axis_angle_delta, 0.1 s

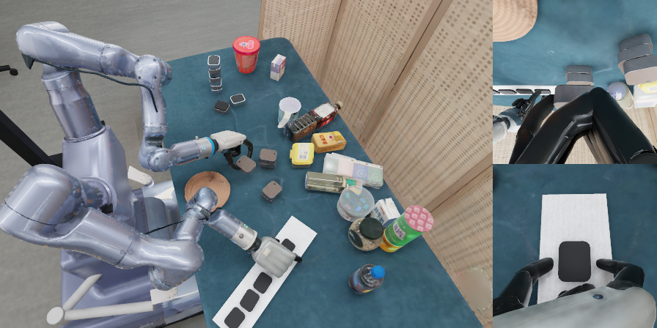R 444 -301 20, 50 30 -81, 52 -85 0, 52, tips 8 91 124, -2 133 145, -13 80 91, -31 83 85, -46 81 73. L 405 -17 103, 36 -58 -73, 85 53 0, 46, tips 13 92 120, 31 131 139, 33 73 86, 42 80 64, 58 79 56. Camera 252 -503 907, 17 50 -85, 95 -32 0

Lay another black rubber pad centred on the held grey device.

right position: -0.1 0.1 -0.6; rotation: 0.71 0.00 0.71 0.2; gripper: 6.0; thumb: 0.0 0.0 0.0; index: 0.0 -0.1 0.0
left position: 0.0 0.0 0.0; gripper: 2.6; thumb: 0.0 0.0 0.1; index: 0.0 0.1 0.0
